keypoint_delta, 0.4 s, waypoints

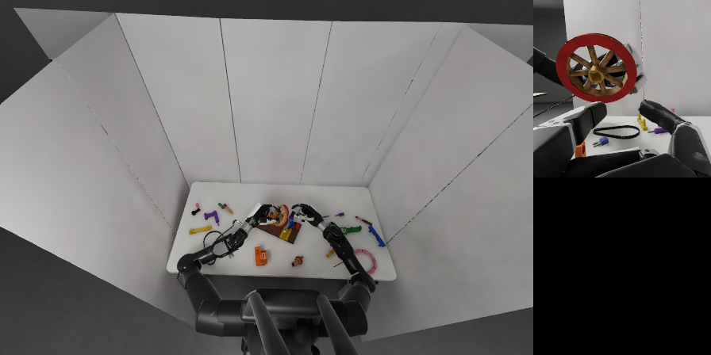R 155 991 596, -96 -26 -14, -16 6 99, 30, tips -8 124 177, -7 176 177, -9 119 109, -35 125 113, -59 129 105. L 71 947 550, 98 18 -10, 16 -41 90, 21, tips 7 128 179, 7 172 178, 12 121 112, 39 124 115, 64 129 106. Camera 1200, 1 77 64, 100 -1 0

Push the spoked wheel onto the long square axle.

R518479541503633496501624487t500501500i500499500m500500500r500500500 L501497501496509479502492518t500500500
